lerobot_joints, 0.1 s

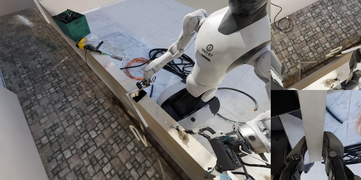R joints -85 -75 87 -71 -76 0 68, 273 -318 13, -1 0 -100, 0 -100 0, 26. L joints 33 -33 -73 -101 21 6 -74, 556 335 645, 77 -24 -59, -29 -96 1, 120. Camera 742 273 1092, -26 -47 -84, -87 49 0
{"right_j1.pos": -85.0, "right_j2.pos": -75.3, "right_j3.pos": 87.1, "right_j4.pos": -71.4, "right_j5.pos": -76.4, "right_j6.pos": 0.0, "right_j7.pos": 68.3, "right_grip.pos": 22, "left_j1.pos": 33.4, "left_j2.pos": -33.1, "left_j3.pos": -73.4, "left_j4.pos": -101.2, "left_j5.pos": 20.5, "left_j6.pos": 5.6, "left_j7.pos": -73.8, "left_grip.pos": 100}

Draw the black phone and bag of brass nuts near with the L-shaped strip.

{"right_j1.pos": -85.6, "right_j2.pos": -74.9, "right_j3.pos": 84.6, "right_j4.pos": -72.4, "right_j5.pos": -75.2, "right_j6.pos": 2.0, "right_j7.pos": 68.3, "right_grip.pos": 0, "left_j1.pos": 33.4, "left_j2.pos": -33.1, "left_j3.pos": -73.4, "left_j4.pos": -101.2, "left_j5.pos": 20.5, "left_j6.pos": 5.6, "left_j7.pos": -73.8, "left_grip.pos": 100}
